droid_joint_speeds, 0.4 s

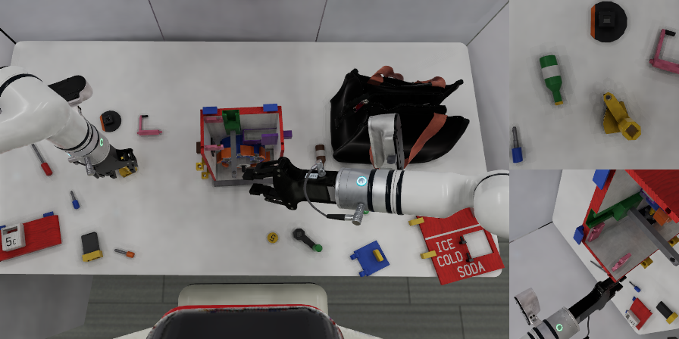R joints 21 68 -122 -114 -67 -36 -117, 278 -13 289, 18 87 -45, -55 -29 -78, 27. L joints -47 -75 129 78 103 81 -236, 344 262 127, -1 -1 -100, 30 -95 1, 34. Camera 147 -11 866, 25 0 -97, -1 -100 0

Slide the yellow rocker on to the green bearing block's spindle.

[0.00, 0.00, 0.00, 0.00, 0.00, 0.00, 0.00, 0.54, 0.05, -0.04, 0.03, -0.04, 0.05, -0.06, -0.03, 0.41]
